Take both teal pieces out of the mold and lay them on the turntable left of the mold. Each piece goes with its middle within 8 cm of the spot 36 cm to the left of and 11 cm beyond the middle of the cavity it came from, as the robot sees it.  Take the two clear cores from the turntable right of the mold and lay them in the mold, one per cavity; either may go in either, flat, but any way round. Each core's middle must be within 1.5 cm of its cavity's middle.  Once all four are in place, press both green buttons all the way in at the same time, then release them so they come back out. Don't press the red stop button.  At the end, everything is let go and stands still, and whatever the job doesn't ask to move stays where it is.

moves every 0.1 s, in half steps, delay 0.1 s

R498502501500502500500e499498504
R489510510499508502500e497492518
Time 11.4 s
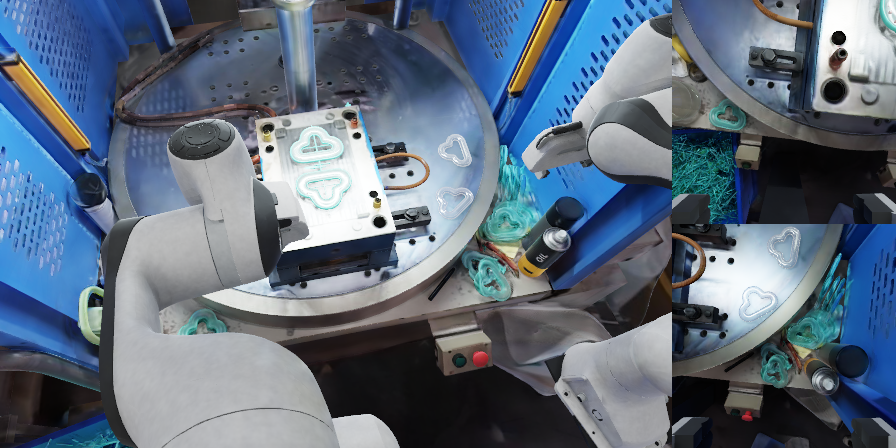C561 R600658368499600501596501530078e644573260 L463661324500600498595501531079e498573216

R477522519497518505500e495484542
R461538531494530507500e490474572
R445560544489542510500e481466605
R432580555487552511500e470460639
R423600565482560512500e455460664
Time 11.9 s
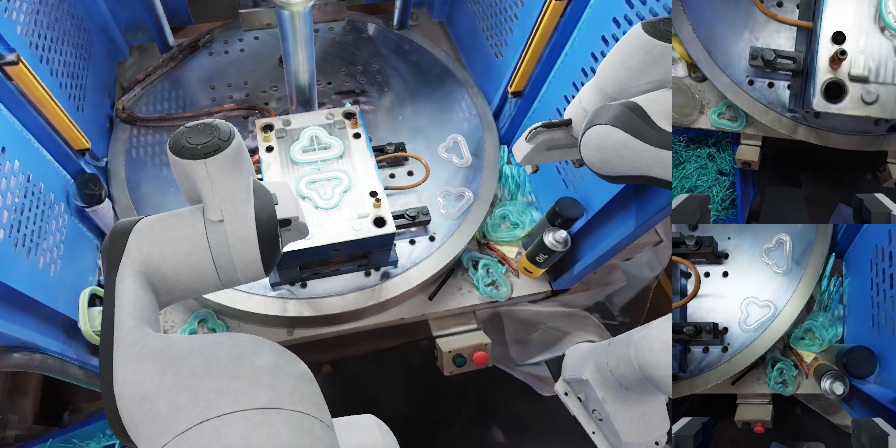C561 R597661371496600503599504515078e643572266 L463661324500600498595501531078e498573216

R420616570481568510500e439466680
R422632571480574505500e422478690
R428644570481578501500e409494691
R435654566482580497500e398510686
R443660562485582494500e388526676
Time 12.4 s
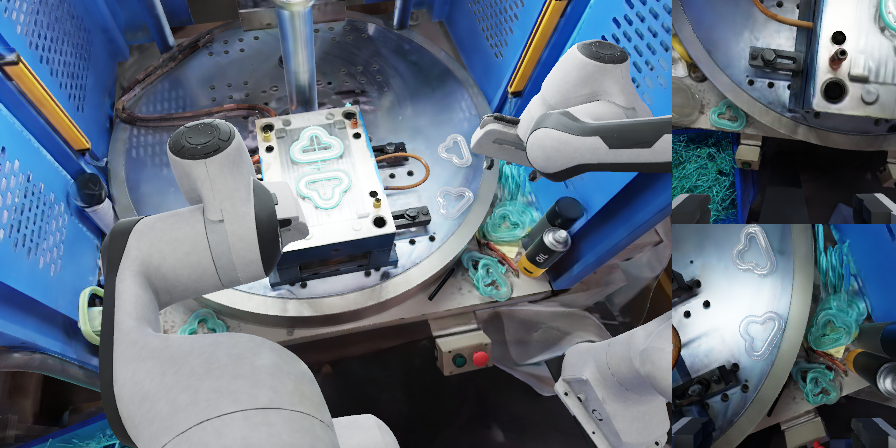C561 R584680381491600499595509471078e635567291 L463661324500600498595501531078e498573216

R454660556490580491500e384540662
R465658549492576490500e384550643
R473648540497570489500e387558624
R482634537499562487500e395560603
R490616530501552488500e409558582
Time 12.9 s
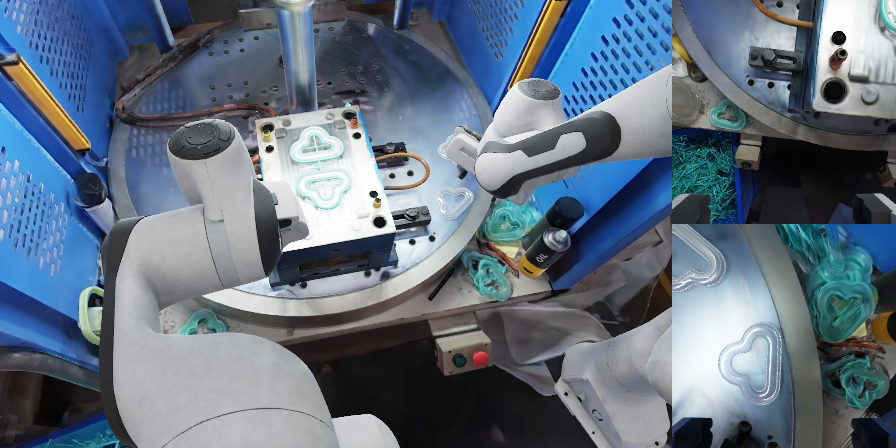C561 R578706388495600498571502430078e618572316 L463661324500600498595501531078e498573216

R495592526503542490500e424552563
R496566522502530492500e445540544
R498540516501518496500e464526526
R497522512501510498500
R497514510502506501500
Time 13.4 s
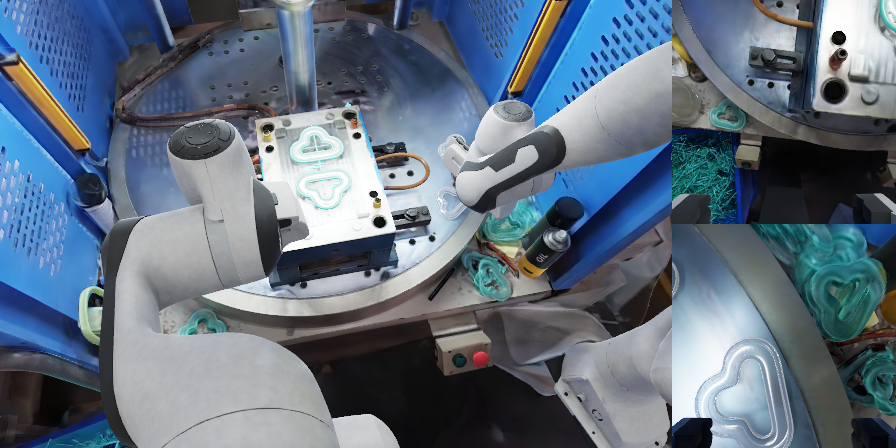C561 R578719391500600499556500417078e607579325 L463661324500600498595501531078e498573216

R497512505
R497512503
R498512501
R498512501
R499512502
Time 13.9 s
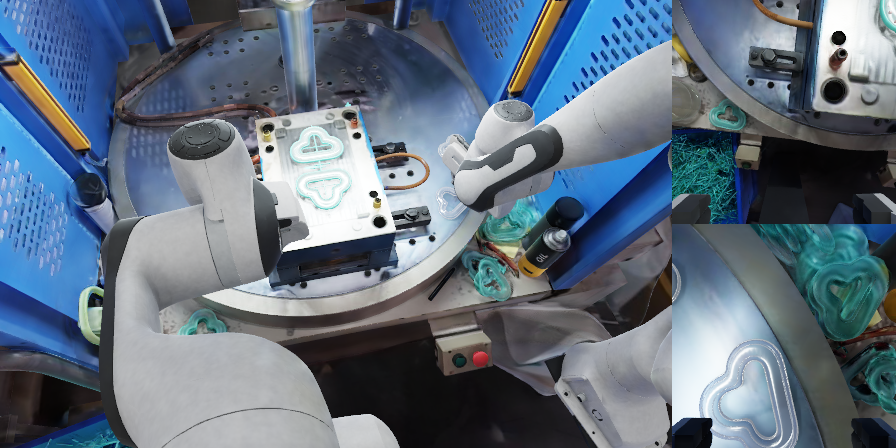C561 R577719392499600500554500416078e607579325 L463661324500600498595501531078e498573216

R499510504
R499506504
hold
hold
R500496500
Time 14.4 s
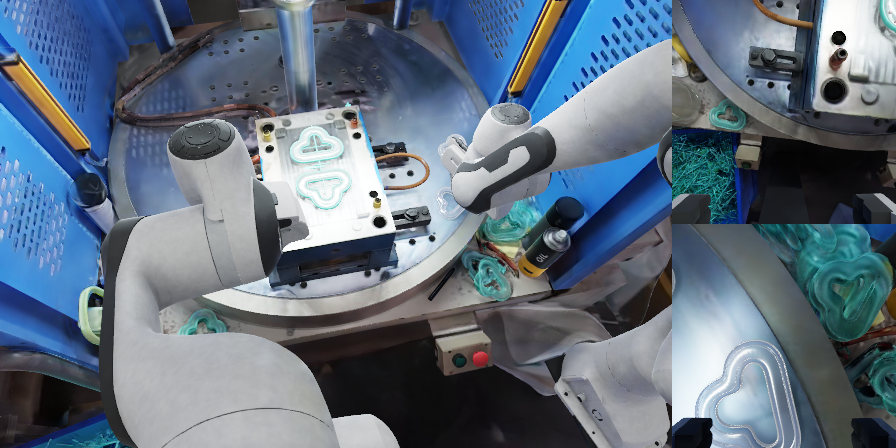C561 R577721392500600500554500416078e605581326 L463661324500600498595501531078e498573216

R501496498
R501496498
R501496498
R501496498
R501496498
R501496498
R501496498
R500510500498500499460 L508504510
R500524500498500499460 L515508521
R499536502498500499476 L538520553500502500500
R499546504 L559532582500504500500
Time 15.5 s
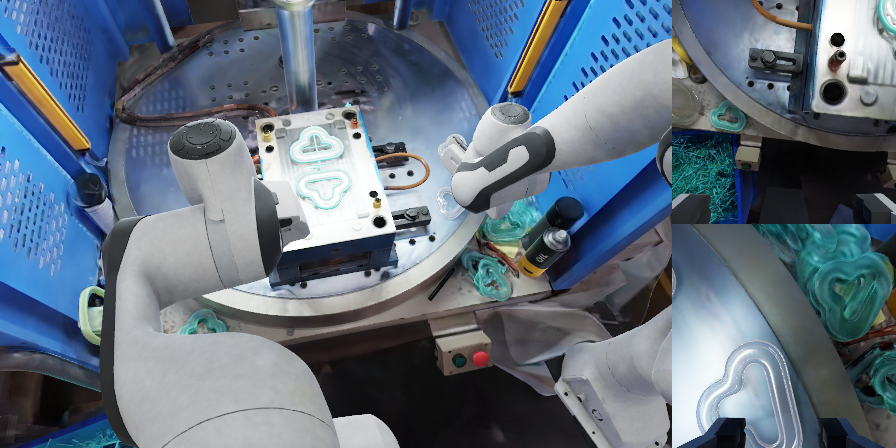C561 R577721392500600500553500415041e605581326 L463661324499600498595501531078e498573216

R497552505500498500511 L583550617499508498500
R496552507 L598562639497510497500
R496548507 L605570653495510495500
R498542508 L607574660495510495500
R500536506 L597572651495508495500
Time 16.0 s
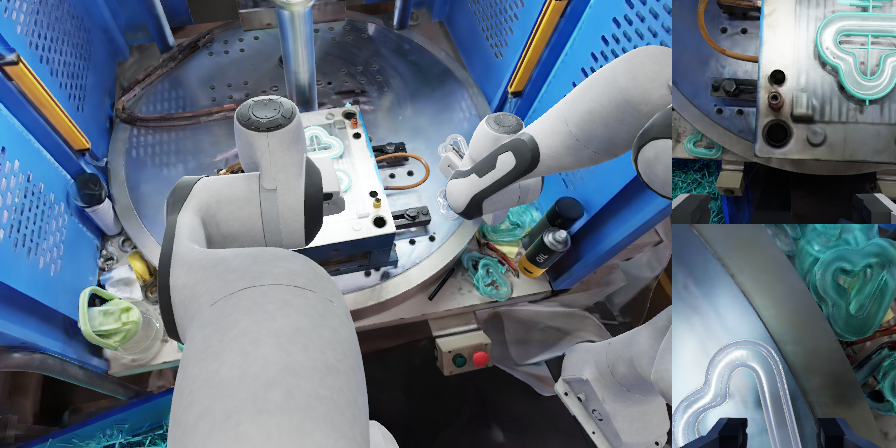C561 R577727392501600500553500415039e602584330 L478667343497600502597502524078e494568233

R501530504 L589566641495506495500
R501524504 L567552608495502495500
R499518504 L547538580
R498514506 L525524548
R498512506 L510512525
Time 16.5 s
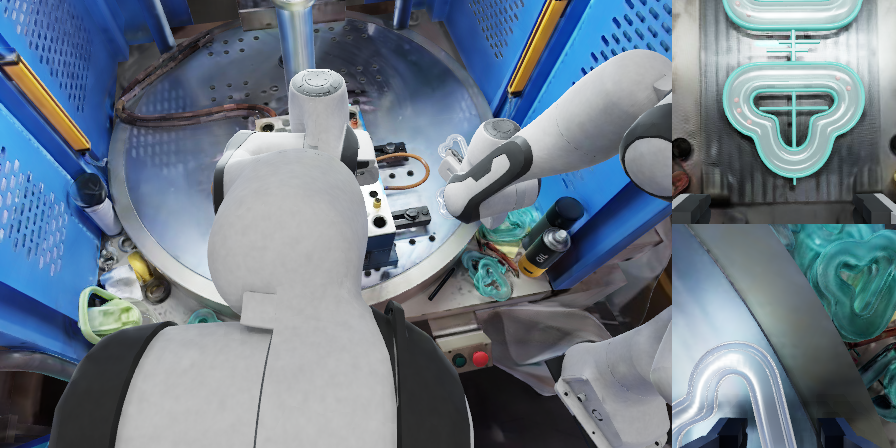C561 R578730391501600500553499415039e600586332 L492675363500600501598500519078e490568258

R498510506 L505506514
R498512506 L502504507
R498510506 L503506505
R501508504 L503506503
R499506502 L503506503
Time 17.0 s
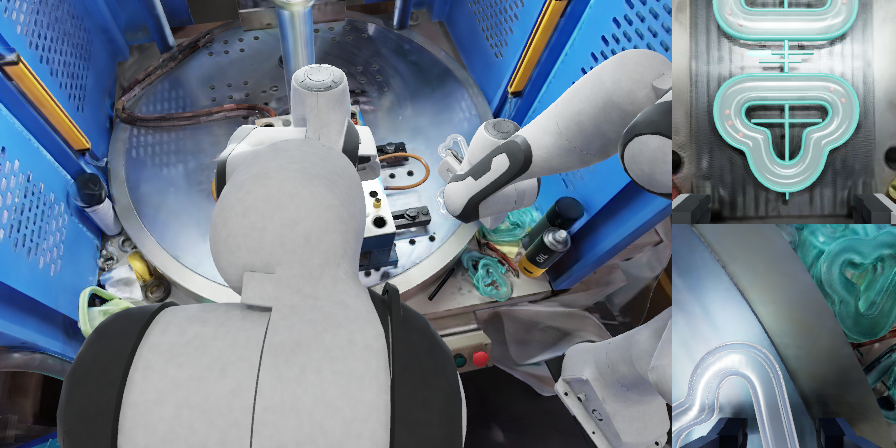C561 R577731392500600500554500416039e601587333 L493676366501600501598499520078e490568261

L501506502
L501506504
L501504504
L499502504
L499500502
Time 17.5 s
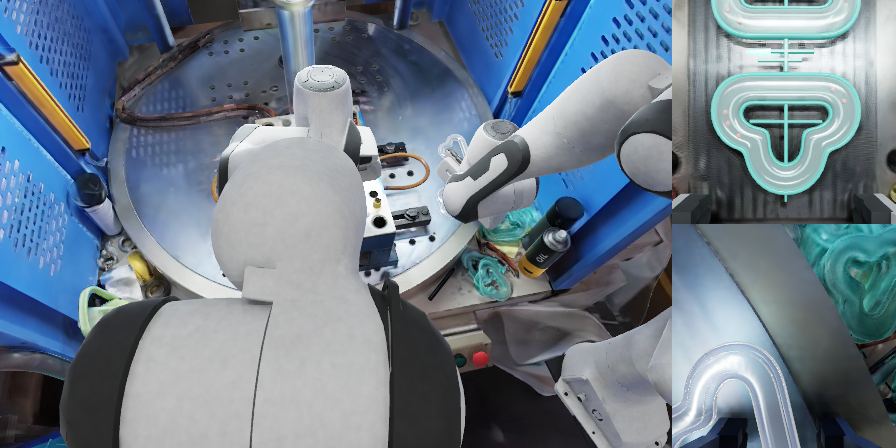C561 R577732392500600500554500416039e601588334 L493677366500600500598500520078e490568262

hold
hold
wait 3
R500496500500500500485 L501516498
R500496500500500500485 L502530501
R500496500500500500473 L504544501
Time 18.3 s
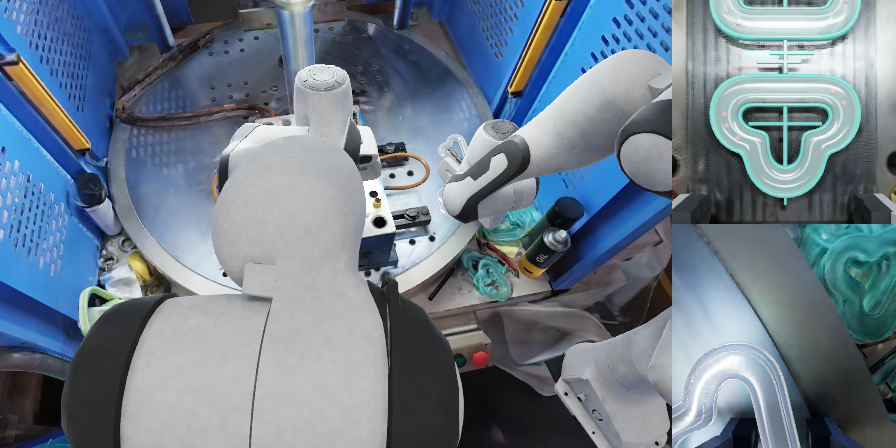C561 R577732392500600500554500416023e601588334 L493677366500600500598500520078e490568263

R500496500500500500480 L504554501
R500496500500500500483 L504554499
R501496498500500500483 L503548497
R501496498500500500483 L502538494
L502530494
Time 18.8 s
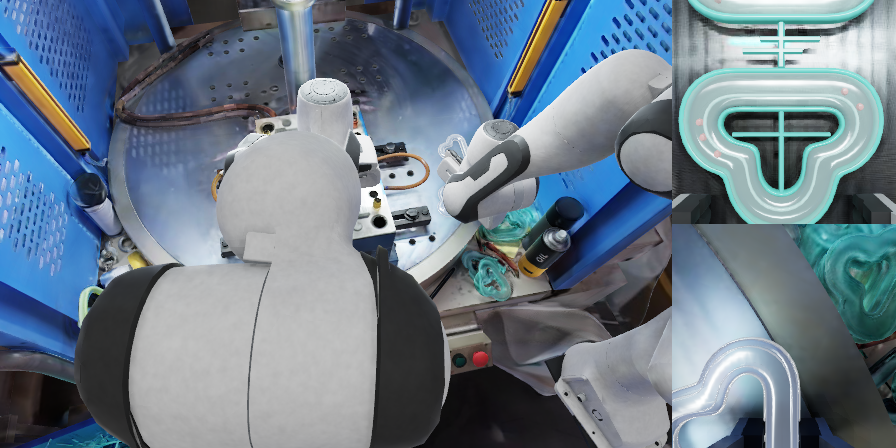C561 R577732392500600500554500416017e601588334 L494685367500600500598500520078e489570268

L500520492
L500512492
L500506492
L500504492
R501490498 L500504492502500501494
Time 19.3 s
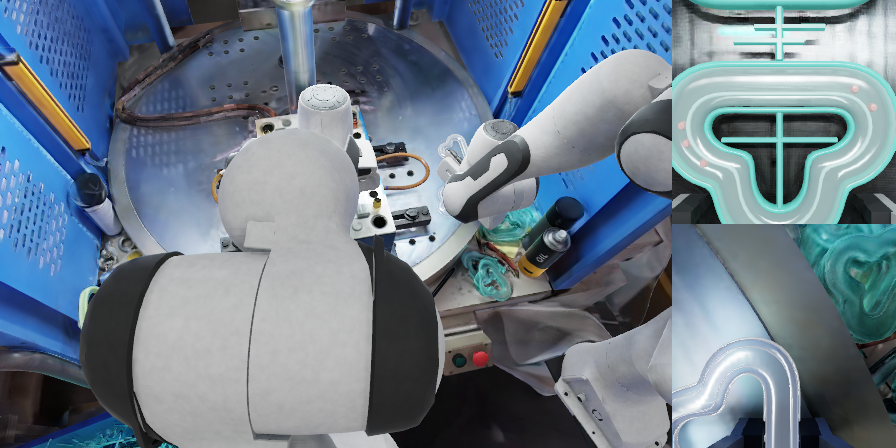C561 R577732392500600500554500416017e601587334 L494688368500600499598500520078e488570270

R501484498 L500504492502500501494
R502478499 L500502492502500501493
R503474497 L502498494
R504460493 L501496496
R505448489 L501494496
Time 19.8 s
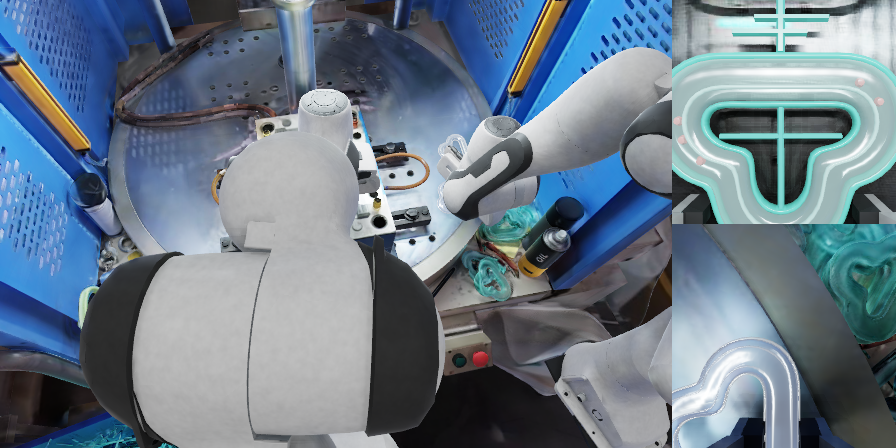C561 R577729394499600501554502416017e601586332 L494689367500600500598500520067e488570270

R506424485 L501496496500500500496
R508404484 L501496496
R511384482497498497490 L499496496500500500494
R511372480497496497490 L501496498
R510366478 L501496498500500500460
